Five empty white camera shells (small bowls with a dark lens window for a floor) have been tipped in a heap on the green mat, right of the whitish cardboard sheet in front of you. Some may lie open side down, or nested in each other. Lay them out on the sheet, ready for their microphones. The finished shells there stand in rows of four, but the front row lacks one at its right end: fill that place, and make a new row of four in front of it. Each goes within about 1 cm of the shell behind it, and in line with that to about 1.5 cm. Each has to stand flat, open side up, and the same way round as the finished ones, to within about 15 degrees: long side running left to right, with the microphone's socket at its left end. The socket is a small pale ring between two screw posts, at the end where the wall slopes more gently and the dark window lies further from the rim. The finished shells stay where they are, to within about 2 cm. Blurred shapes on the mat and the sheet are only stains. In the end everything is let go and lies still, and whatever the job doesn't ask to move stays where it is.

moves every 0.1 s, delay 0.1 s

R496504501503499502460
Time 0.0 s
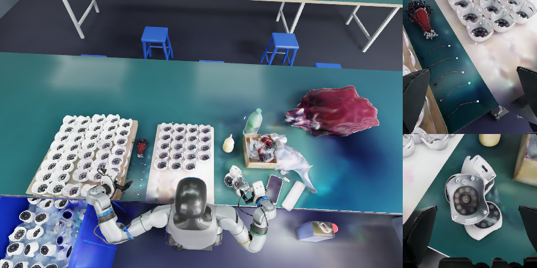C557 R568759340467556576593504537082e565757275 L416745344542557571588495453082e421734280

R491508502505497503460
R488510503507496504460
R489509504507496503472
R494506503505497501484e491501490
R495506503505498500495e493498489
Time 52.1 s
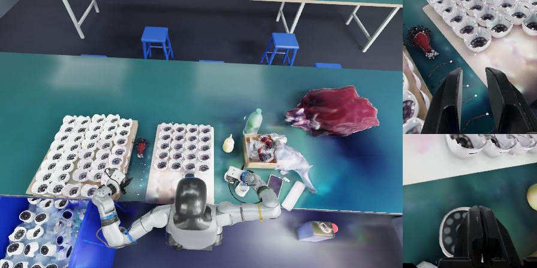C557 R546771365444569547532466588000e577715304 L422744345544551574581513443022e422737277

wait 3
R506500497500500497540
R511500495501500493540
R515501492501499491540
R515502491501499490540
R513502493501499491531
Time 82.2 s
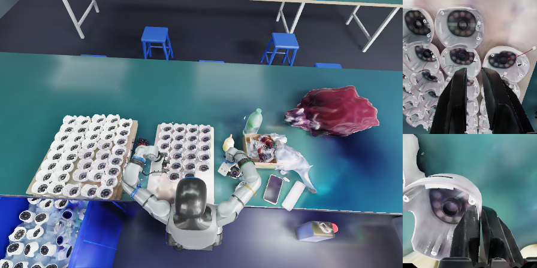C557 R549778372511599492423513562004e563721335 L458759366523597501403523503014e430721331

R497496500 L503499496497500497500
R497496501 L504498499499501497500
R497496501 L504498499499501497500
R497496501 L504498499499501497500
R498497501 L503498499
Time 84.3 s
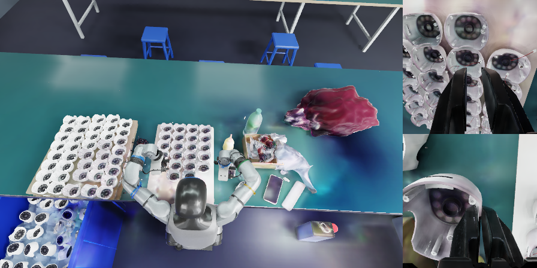C557 R537775366511599498401512505004e561718336 L459759365525597498403525503014e431720331

R487500491499476499497
R489503490498476498497
R488501491499476499497
R486500492499476499497
R486500493500476499497
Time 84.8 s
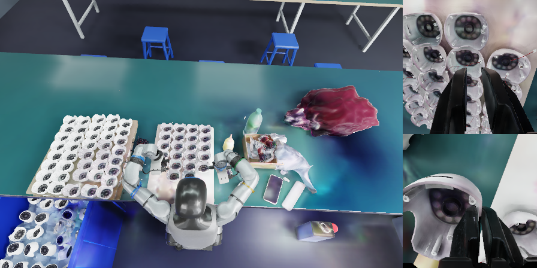C557 R531774362512599501405512472004e559717338 L459759365525597498403525503014e431720331

R486501493500475500497
R487501493500476500497
R487503492499476499497
R487504491499476499497
R488506492499476499497
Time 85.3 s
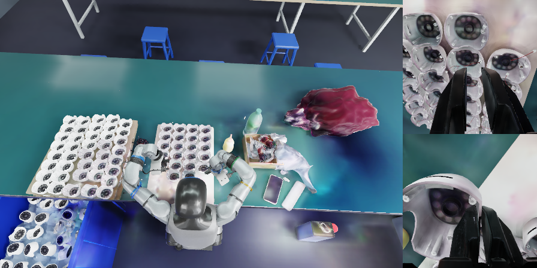C557 R525774358510599505420511441004e556718340 L459759365525597498403525503014e431720331

R488506492499476499497
R488507492499476499497
R488506492500476500497
R488506492500476500497
R487506493500476500497
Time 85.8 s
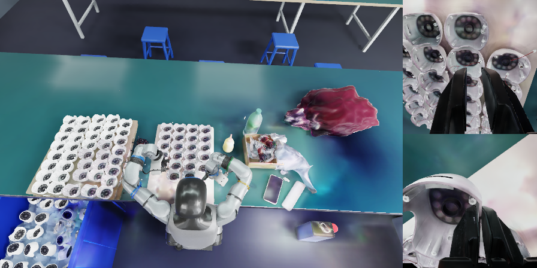C557 R520776355507599508445510417004e552721342 L459759365525597498403525503014e431720331

R487506493500476499497
R488506493500477499497
R488506493500477499497
R489507493500477499497
R489507495501476499497
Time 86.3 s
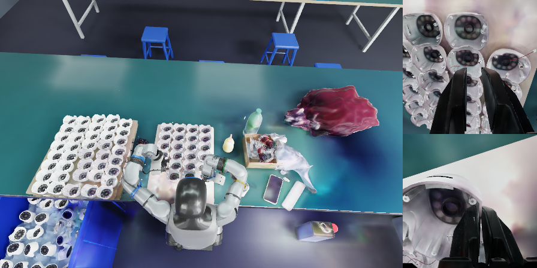C557 R515778351504600508473509404004e548725344 L459759365525597498403525503014e431720331

R489506496501477499497
R492504498502484499497
R497507501502492499497
R499510502500497500497
R500513502e499497500
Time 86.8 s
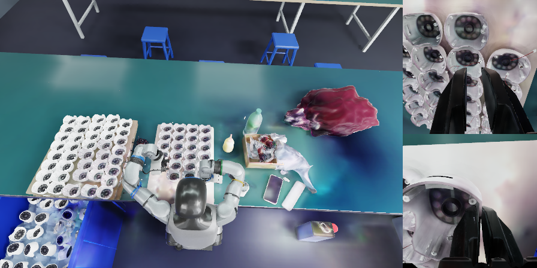C557 R512780349502600509496509400004e546723345 L459759365525597498403525503014e431720331

R500511504e499492500
R501512502
R501512500
R501510501
R501509501e496494500
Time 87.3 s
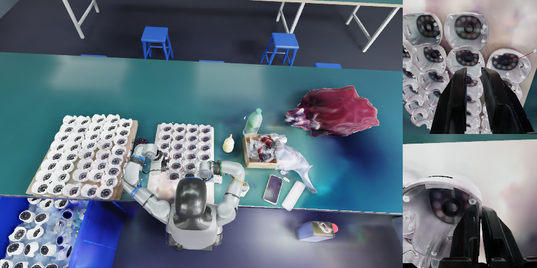C557 R512783351502600509496509401004e545722345 L459759365525597498403525503014e431720331

R501509501e496492500
R501509500500498499497
R502510498
R502508500
R501508500
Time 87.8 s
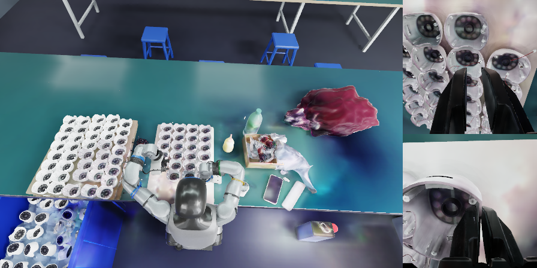C557 R512786351502600510497510401004e544721345 L459759365525597498403525503014e431720331

R501507500e496497500
R501507500e496496500
R502508499
R502508498
R501507499
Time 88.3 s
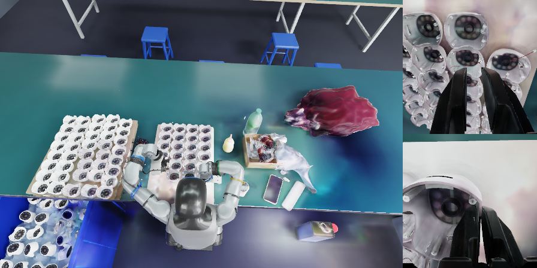C557 R512787352502599511498511401004e544720345 L459759365525597498403525503014e431720331

R501508499
R502508500
R502506500
R502504499
R502504499
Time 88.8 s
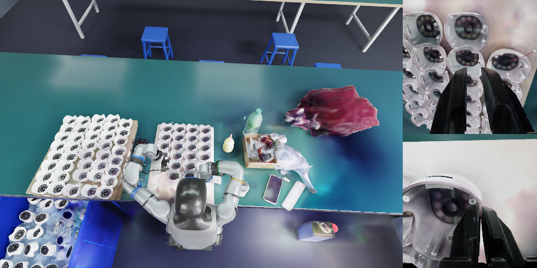C557 R511789352502600510497510401004e544721345 L459759365525597498403525503014e431720331

R502504499
R502504498
R501502499
hold
hold
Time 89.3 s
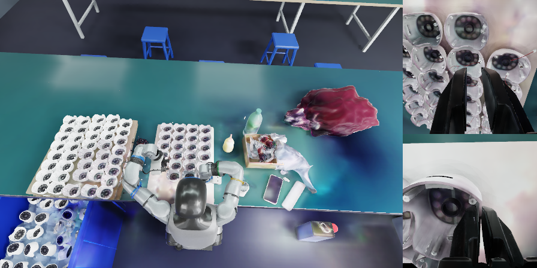C557 R512790352502600510498510400004e543721345 L459759365525597498403525503014e431720331

hold
R500504502
R500507505500501500497
R500506507
R500503508
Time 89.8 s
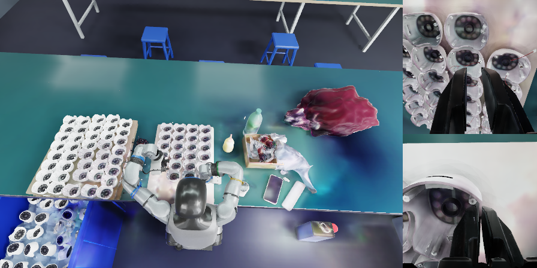C557 R512791352502600509498509400004e543722346 L459759365525597498403525503014e431720331

R500501507
R500500507
R500500505
R500499504
R499499501e497493500
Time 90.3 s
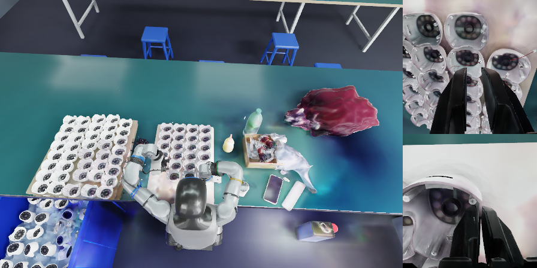C557 R512792354502600509497509400004e543722346 L459759365525597498403525503014e431720331

R499500499e497493500
R500501497
R500501498
R500499499500501500514
R500499499500501500510
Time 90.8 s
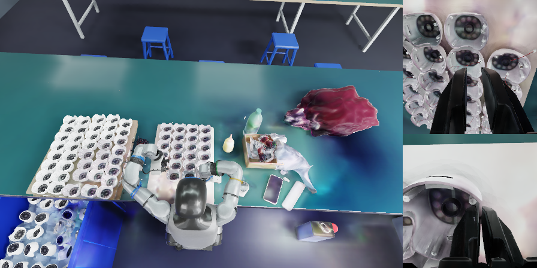C557 R512792354502599510497510401006e542721346 L459759365525597498403525503014e431720331

R499499499500500500506
hold
hold
hold
R500494500
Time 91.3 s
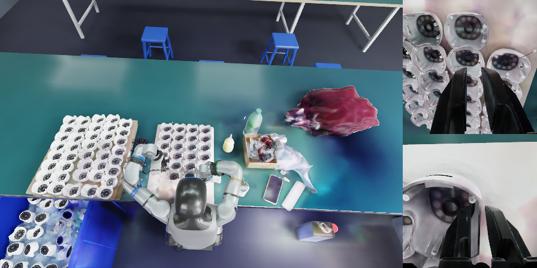C557 R512792354502599510497510401014e542720346 L459759365525597498403525503014e431720331

R500488500
R500478500
R500471499
R510472497498509501540
R519478495497517501540
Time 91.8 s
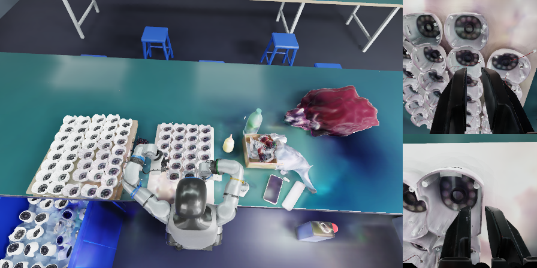C557 R513783355503599511495511401027e544715344 L459759365525597498403525503014e431720331

R526482493495522501540
R525483493496521500529
R526483493496522500516
R526483493496522500505
R527484493495523500500
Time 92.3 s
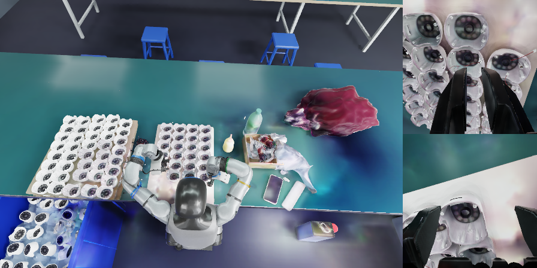C557 R524775352505600504463506407074e552709339 L459759365525597498403525503014e431720331

R527484493495523500500
R527485493495523500500
R528485494496523500500e511486483
R524489494495523500500e507488486
R519494495495523500500
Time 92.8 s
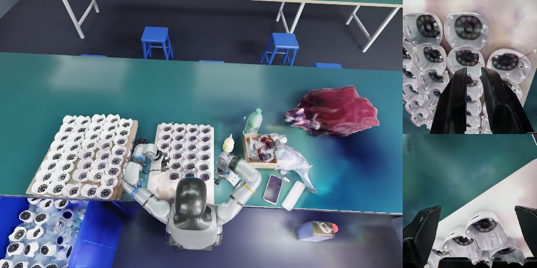C557 R535767351506600499435503424074e559704332 L459759365525597498403525503014e431720331

R512500495495516500500
R512499497497516500500
R514499496497518500500
R512499497497515500500
R512502498497516500500
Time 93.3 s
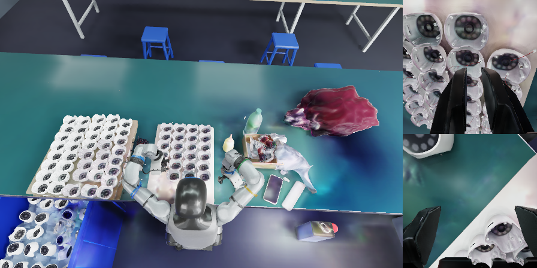C557 R539766350505600493419500441074e560702329 L459759365525597498403525503014e431720331

R514505498497518500500
R511504498497515500500
R510506498497516500500
R512508498497518500500
R510507499498515501500
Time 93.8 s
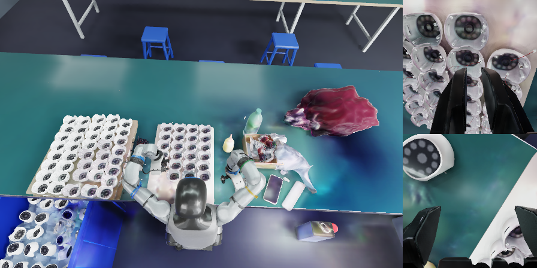C557 R544768349503599487407498463074e561702328 L459759365525597498403525503014e431720331

R511507499498516500500
R512509498497518500500e502501499
R510509498497516500500
R511509499498516500500
R512510498498518500500
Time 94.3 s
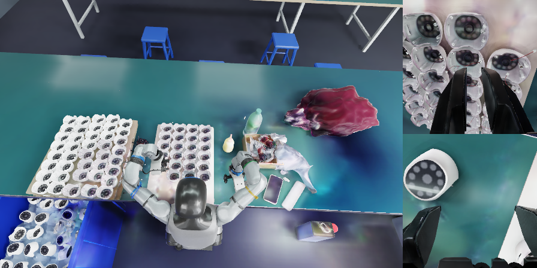C557 R548771349499599484401497484074e563703327 L459759365525597498403525503014e431720331

R511509498498516500500
R512510498497517500500
R513511498497518500500e509513499
R512510498497516499500e510513498
R509508500498516500500
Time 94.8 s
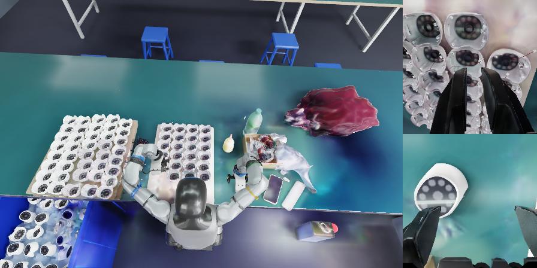C557 R553775348496598481400497507074e564705327 L459759365525597498403525503014e431720331

R508507502499515500500
R509508500498515500500
R510509498498515500500
R510508498498514500500e508511496
R510508498498514500500e509512496
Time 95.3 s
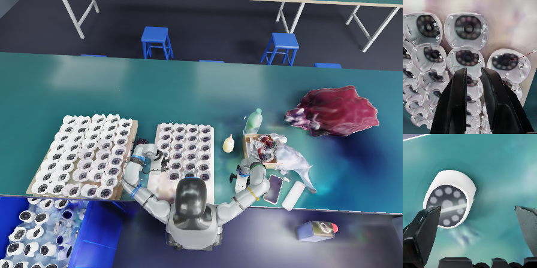C557 R557778348492597479404498528074e567709326 L459759365525597498403526503014e431720331

R508506500498512500500
R505504503500510500500
R506505501499510500500
R507506498498510500500
R507505498498509499500
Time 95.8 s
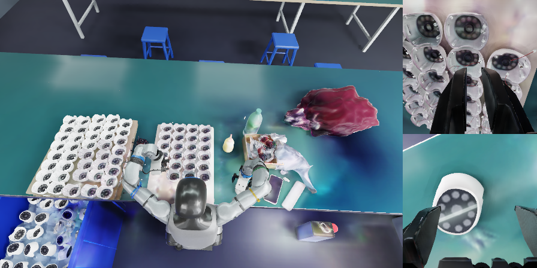C557 R559780349489597479409498541074e569712325 L459759365525597498403526503014e431720331

R506505498498508499500
R506505498499508499500e505507496
R506505498499507500500e505508496
R503503501500506501500
R503502502500505500500
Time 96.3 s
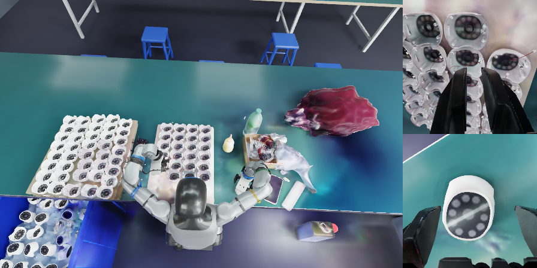C557 R562782348487597479414500551074e570713324 L459759365525597498403526503014e431720331

R504503500499505500500
R504503499499506500500
R505504498498506500500
R505504498498506500500
R506505498498507499500
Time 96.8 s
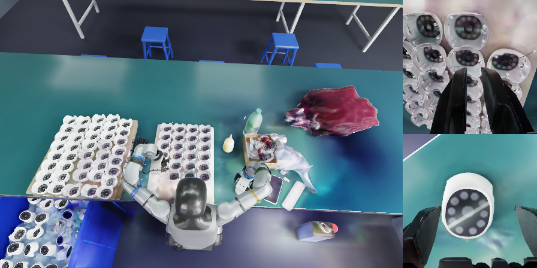C557 R563783348485597479417500556074e571714324 L459759365525597498403526503014e431720331

R505504498499506500500
R505505498499506500500
R505504498499505500500
R504503498499504499500
R503502499499503499500
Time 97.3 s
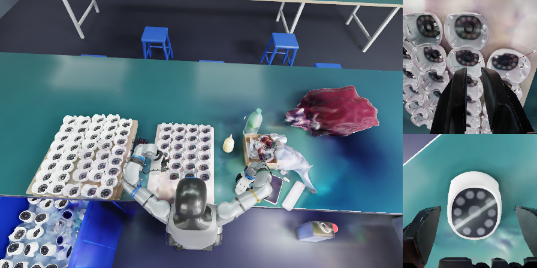C557 R564784348485597479420501561074e571715324 L459759365525597498403526503014e431720331

R502502498
R502501498
R502501498
R501501499
hold
